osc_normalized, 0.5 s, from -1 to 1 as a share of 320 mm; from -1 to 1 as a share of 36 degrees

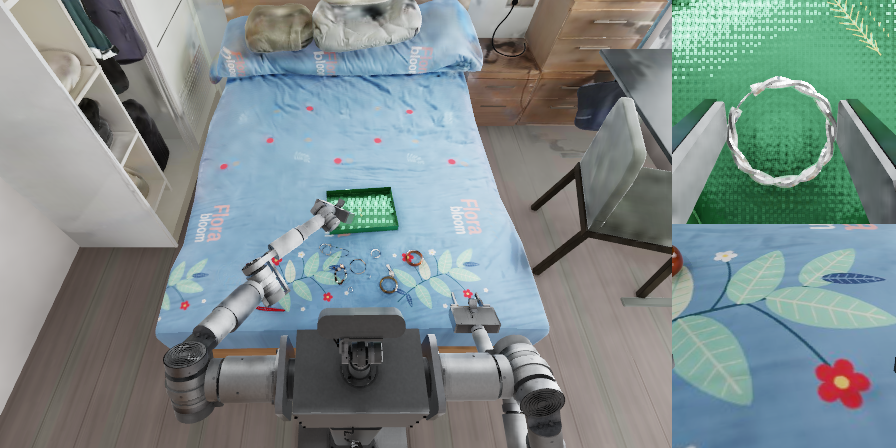R 365 -424 73, 92 -1 -38, -2 -100 -1, 80. L 759 26 68, 51 -30 -81, -50 -87 0, 40. Camera -186 30 1382, 56 2 -83, -1 -100 -2

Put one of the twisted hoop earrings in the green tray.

[0.000, 0.000, 0.000, 0.000, 0.000, 0.000, -1.00, -0.007, 0.006, -0.065, 0.000, 0.001, -0.001, 0.26]
